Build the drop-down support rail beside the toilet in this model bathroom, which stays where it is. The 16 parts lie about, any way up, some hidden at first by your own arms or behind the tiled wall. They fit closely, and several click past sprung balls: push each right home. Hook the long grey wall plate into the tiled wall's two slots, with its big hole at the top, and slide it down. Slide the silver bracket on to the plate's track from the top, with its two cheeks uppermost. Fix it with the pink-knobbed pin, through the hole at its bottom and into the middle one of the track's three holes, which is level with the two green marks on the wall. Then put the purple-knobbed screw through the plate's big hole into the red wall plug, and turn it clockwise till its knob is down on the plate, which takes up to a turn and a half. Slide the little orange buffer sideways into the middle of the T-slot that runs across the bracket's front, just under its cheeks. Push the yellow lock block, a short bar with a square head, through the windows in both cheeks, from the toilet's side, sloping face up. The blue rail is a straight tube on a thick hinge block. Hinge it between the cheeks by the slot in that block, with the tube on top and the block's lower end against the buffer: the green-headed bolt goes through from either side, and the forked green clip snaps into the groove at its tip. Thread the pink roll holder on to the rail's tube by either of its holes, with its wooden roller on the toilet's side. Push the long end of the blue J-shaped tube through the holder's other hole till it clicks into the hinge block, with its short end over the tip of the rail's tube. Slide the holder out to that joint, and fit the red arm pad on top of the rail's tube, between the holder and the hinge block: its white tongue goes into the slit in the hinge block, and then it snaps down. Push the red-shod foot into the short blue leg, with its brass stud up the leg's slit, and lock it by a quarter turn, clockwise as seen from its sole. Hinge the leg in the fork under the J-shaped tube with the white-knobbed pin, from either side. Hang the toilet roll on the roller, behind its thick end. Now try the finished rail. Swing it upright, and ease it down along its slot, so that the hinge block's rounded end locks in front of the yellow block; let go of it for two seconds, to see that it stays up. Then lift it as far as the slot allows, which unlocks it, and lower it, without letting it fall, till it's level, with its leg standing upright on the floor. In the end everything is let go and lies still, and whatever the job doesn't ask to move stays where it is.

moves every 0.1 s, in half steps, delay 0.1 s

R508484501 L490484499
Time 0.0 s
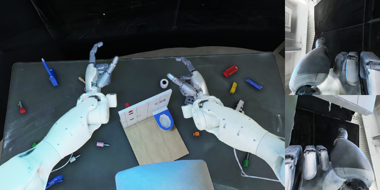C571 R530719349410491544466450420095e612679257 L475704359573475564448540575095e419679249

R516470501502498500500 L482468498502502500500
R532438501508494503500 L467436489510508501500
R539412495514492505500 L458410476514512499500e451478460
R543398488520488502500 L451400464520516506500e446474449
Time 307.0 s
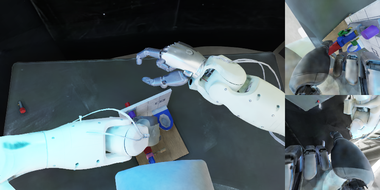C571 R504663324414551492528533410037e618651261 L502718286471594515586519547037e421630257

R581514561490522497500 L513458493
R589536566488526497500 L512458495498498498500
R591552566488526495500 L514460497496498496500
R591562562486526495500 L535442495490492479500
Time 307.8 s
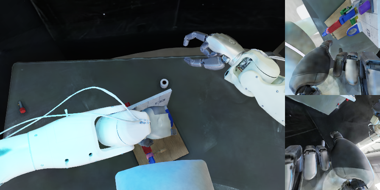C571 R540682348419557513497517402037e626653254 L515694284499600499584502554037e415630252

R596576532487526493500 L493430534476474450500
R596576527487524491496 L464436545478470452500
R596576523489524491500 L443442553480466454500
R599576515489524491500 L421454557484464458500
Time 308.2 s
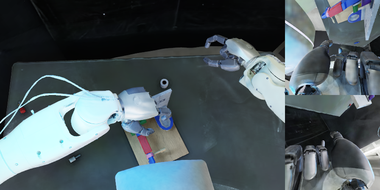C571 R561698355426563522479509403037e628655251 L511680292537592485568484571037e405636242

R600576509489524491500 L405462558483464462500
R600576505489524489500 L393472551487464469500
R600576501489522489500 L390480545490464475500
R601574495489522489500 L386486538492466481500
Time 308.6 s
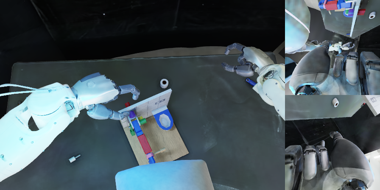C571 R583714357435571528463503407036e629657248 L490672303563577490541478588037e397642227

R601574491489522489500 L385488532495468484500
R602574487489522489500 L381492526497468488500
R600572483491520487500 L380496522497468492500
R598574479491520487500 L396510515499474494500
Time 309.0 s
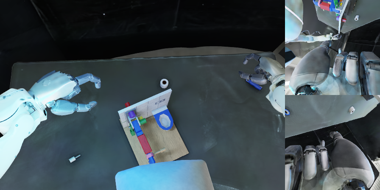C571 R604730355447578532448500414036e630660246 L465670310571570504516478596037e393646213

R594576476489520487500 L413522510502480498500
R576578479491518487500 L447530503502488500500
R560576483493514489500 L482530498
R527558492495508493500 L496518500
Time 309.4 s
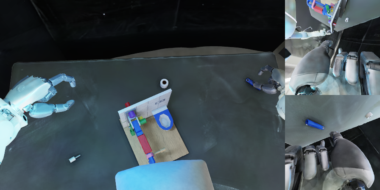C571 R624747350460585533437500423036e629664246 L451675311571569513504477597037e392648206

R500538500
R496520502
R498506502
hold
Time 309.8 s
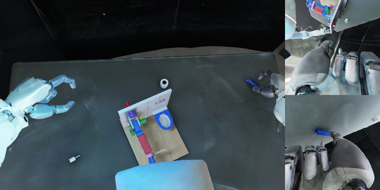C571 R625754350462587533435500424036e626668248 L450677311571569513504477597037e392648206

hold
hold
R490514505500502498500
R483530513
R485526509
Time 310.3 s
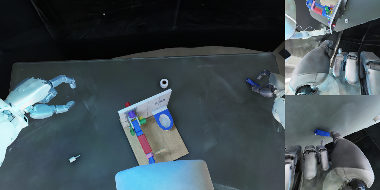C571 R624756351463587533434501425036e625669249 L450677311571569513504477597037e392648206

R492514505
R495510506
R494510503
R496508502
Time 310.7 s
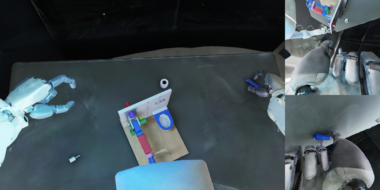C571 R623759352463587533434501425036e621672252 L450677311571569513504477597037e392648206

R498504504
hold
hold
hold
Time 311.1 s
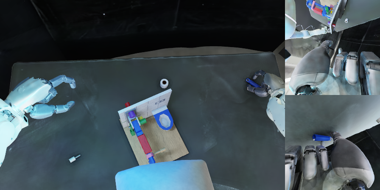C571 R622760352463587533434501425036e620673252 L450677311571569513504477597037e392648206

hold
R498502498498500500465
R500502498498500500465
R502500500500502500490
R502498500500500500490
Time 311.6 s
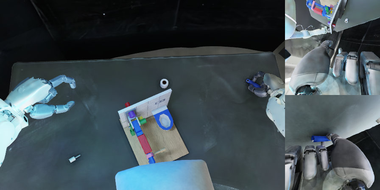C571 R622760352463587533434500425013e620673252 L450677311571569513504477597037e392648206

R502500500500500500490
hold
hold
hold
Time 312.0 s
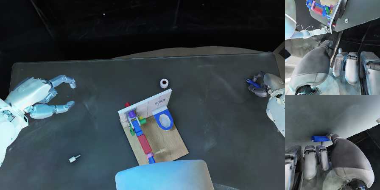C571 R622760352463587533434500425013e621673252 L450677311571569513504477597037e392648206

hold
R500490500
R500482500
R502472500
R502468500
R504468500
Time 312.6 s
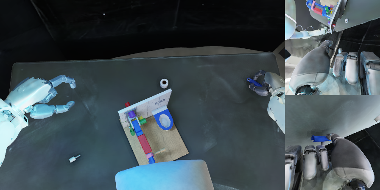C571 R622756352463587533434500425013e623670251 L450677311571569513504477597037e392648206

R502472500
R502484500
R502496500
hold
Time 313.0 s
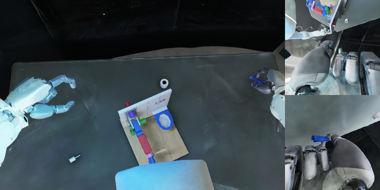C571 R622751352463587533434500425013e625667249 L450677311571569513504477597037e392648206

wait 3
R496484502
R492468503500498500490
R467442509500492504490
R441424511499486508490
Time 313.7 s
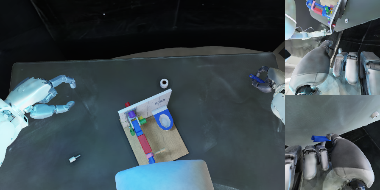C571 R619746353462587532436499424013e627664249 L450677311571569513504477597037e392648206

R425420511501482510490
R417422509501480510490
R413424504501478508490
R412424500501476506490
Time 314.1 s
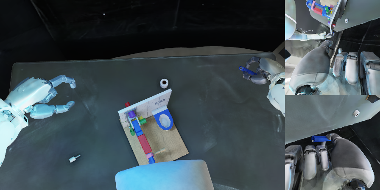C571 R602730355452584525447495415013e629658248 L450677311571569513504477597037e392648206

R412424496502474504490
R412424492504474504490
R415424486504474502490
R415422481504474500490
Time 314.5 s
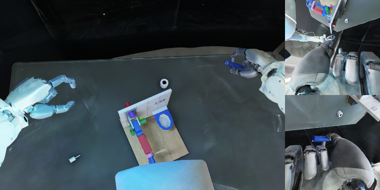C571 R583714353445582516465495406013e630654248 L450677311571569513504477597037e392648206

R418422475504472498490
R418424471506472499490
R421424465508470497490
R423424459507470495490
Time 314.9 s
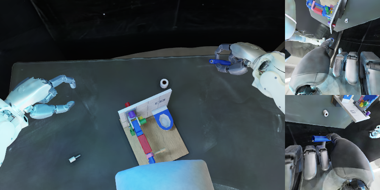C571 R565698347443582507486499401013e630649248 L450677311571569513504477597037e392648206

R424424451509470493490
R425428445511468491490
R429434438511468489490
R428438431513468485490
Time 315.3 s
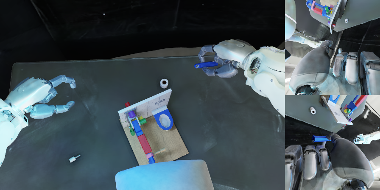C571 R548683336448585500510505401013e630645249 L450677311571569513504477597037e392648206

R431466436513472485490
R437490440513476487490
R459510462509486493490
R477522486502494498490
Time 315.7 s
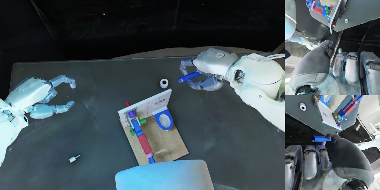C571 R535677323457590499529513405013e629642250 L450677311571569513504477597037e392648206

R488516495
R496502498
hold
hold
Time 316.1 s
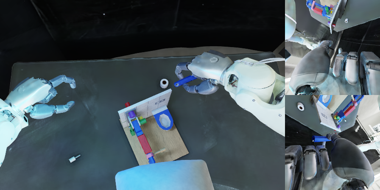C571 R533680322457590498531513406013e628643250 L450677311571569513504477597037e392648206

L498482500500500498500
L498464500500500496500
L524438502500504480500
L552418505497508468500
L574416504496508459500
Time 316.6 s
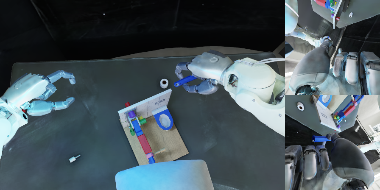C571 R533679322457590498531513406013e628643250 L454667312579561511504477597037e392648207

L586420506492508453500
L587428510486506449496
L589434510481504446500
L583448513472502447500
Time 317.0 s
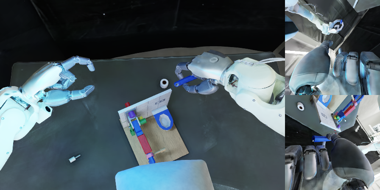C571 R533679322457590498531513406013e628643250 L471649314596528504501484599037e393646215

L577460517468500451500
L570480520462496456500
L566496524458496458500
L564514524453494464500
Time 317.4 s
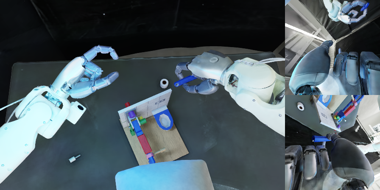C571 R533679322457590498531513406013e628643250 L487642318600492503498511599036e396645225

L564528524448494469500
L563546518446492475500
L563560514445492481500
L566574506443494487500
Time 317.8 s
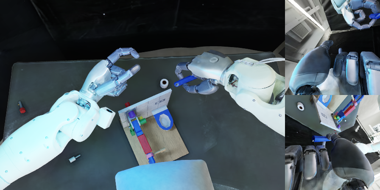C571 R533679322457590498531513406013e628643250 L500650323595474517498549587036e401647236

L568582500441494491500
L571588490442494495500
L574592480444494499500
L572578478454498502500
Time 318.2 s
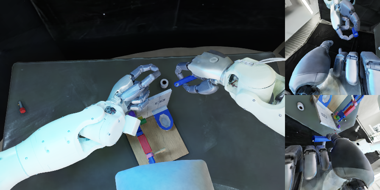C571 R533679322457590498531513406013e628643250 L514668323592479533497581558036e407650246

L572562482464500503500
L555534493478500502500
L540510498492500501500
L520502500
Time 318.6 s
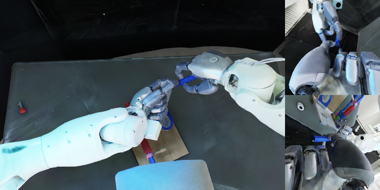C571 R533679322457590498531513406013e628643250 L527679320592489537495592539036e415653255

L506500499
hold
hold
L515498507
L531496513496498500500
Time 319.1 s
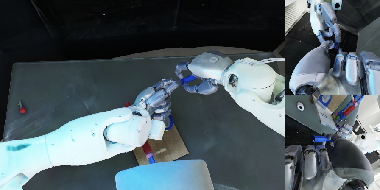C571 R533679322457590498531513406013e628643250 L529679321592489538495592538036e418654257

L527496508
L516498505
L512498505e511484509
L512498503e511482509
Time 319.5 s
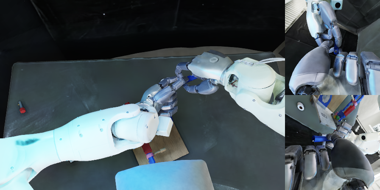C571 R533679322457590498531513406013e628643250 L533679323592490539495593537036e422654260

L510496503
L506500503
L502500500500502500465
L500498500500502500465
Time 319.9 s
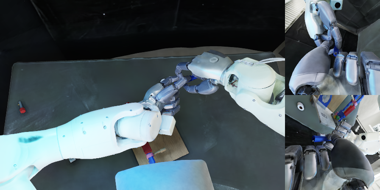C571 R533679321457590498531513406013e628643250 L535678323592490538495593537025e423652261

L500500500500500502488
L500502500500500500488
L500502500500500500488
hold
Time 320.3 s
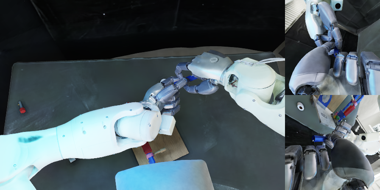C571 R533679321457590498531513406013e628643250 L535678323592490538495593537014e423652261

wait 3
R500500500500500500520
R500500500500500500520
R500500500500500500514
hold
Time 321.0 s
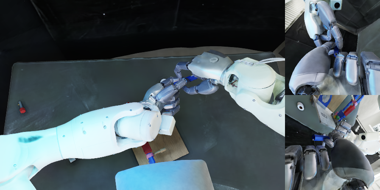C571 R533679322457590498531513406027e628642250 L535679323592490538494593537014e423652261

hold
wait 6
R504492500
R508484501
R514470501
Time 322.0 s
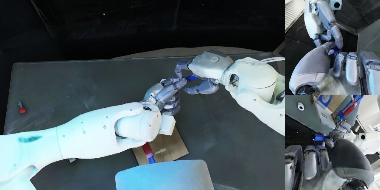C571 R533678322457590498531513406027e629642250 L535678323592490538495593537014e423652261

R518458502
R512474501
R504494500
hold
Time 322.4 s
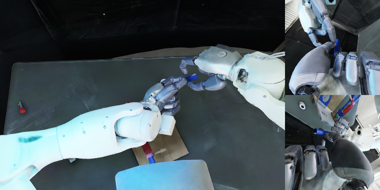C571 R536672322457590498531513406028e629641249 L535678323592490538495593537014e423652261

hold
L483500509500498502490
L466500519502496504490
L433510534511496513490
L406522544519496518490
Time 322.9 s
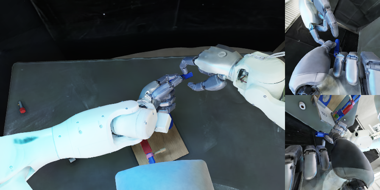C571 R536673322457590498531513406028e629641249 L530679326592492539491592539014e420650259

L390534543524498524490
L384542536528502529490
L383552524531508535490
L387562512535514541490
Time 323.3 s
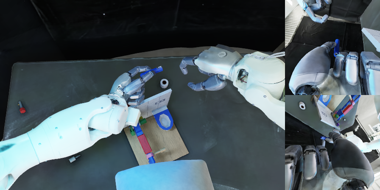C571 R536673322457590498531513406028e629641249 L507687334593503537475579556014e411646251

L402570495532522545490
L415574483530526547490
L430574474528530549490
L443574469524534548490
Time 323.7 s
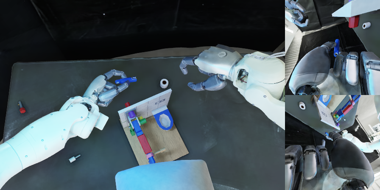C571 R536673322457590498531513406028e629641249 L487702332593528524465552578014e406644244

L449572465520538546490
L453572462518538548490
L455570464518540548490
L457568464516542548490
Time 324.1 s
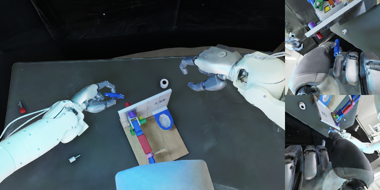C571 R536673322457590498531513406028e629641249 L477718324581558505475527593014e406641243

L455564468514540547490
L452562474514540547490
L449556482514540547490
L445552487514538549490
